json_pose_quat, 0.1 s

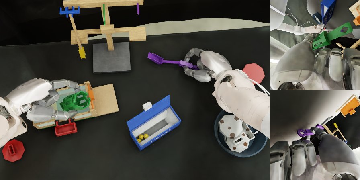R 589 -216 22, 28 65 -71, -93 38 -2, 10, tips -40 -88 195, -39 -105 194, -22 -78 97, -3 -80 91, 16 -86 80. L 426 140 240, -19 -79 -58, 97 -24 0, 41, tips -47 72 197, -46 125 198, -25 79 98, -3 80 94, 15 86 83. Camera 169 10 1055, 32 -4 -95, -12 -99 0
{"right": {"position": [0.589, -0.216, 0.022], "rotation": [0.323, -0.518, 0.764, 0.207], "gripper": 0.010, "thumb": [-0.040, -0.088, 0.195], "index": [-0.039, -0.105, 0.194], "middle": [-0.022, -0.078, 0.097], "ring": [-0.003, -0.080, 0.091], "little": [0.016, -0.086, 0.080]}, "left": {"position": [0.426, 0.140, 0.240], "rotation": [0.283, 0.699, 0.549, -0.361], "gripper": 0.041, "thumb": [-0.047, 0.072, 0.197], "index": [-0.046, 0.125, 0.198], "middle": [-0.025, 0.079, 0.098], "ring": [-0.003, 0.080, 0.094], "little": [0.015, 0.086, 0.083]}}

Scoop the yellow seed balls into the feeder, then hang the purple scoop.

{"right": {"rotation": [0.323, -0.519, 0.764, 0.207], "gripper": 0.000}, "left": {"rotation": [0.283, 0.698, 0.549, -0.361], "gripper": 0.023}}
